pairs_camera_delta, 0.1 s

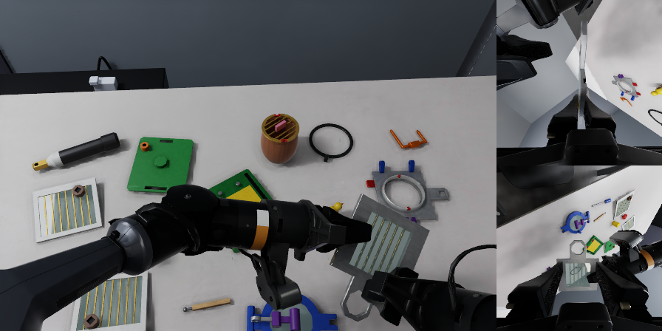R 167 156 487, -33 13 93, -85 -47 -24, 59. L 140 86 555, 96 12 26, -26 2 97, 6. Camera 719, 0 -59 -81

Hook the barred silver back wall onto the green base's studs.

R: position x=+3 y=+0 z=+0 rotation rx=-0.2 ry=+1.0 rz=-0.2 grip=+1 | L: position x=-18 y=-5 z=+15 rotation rx=-9.3 ry=-0.1 rz=-4.9 grip=-6
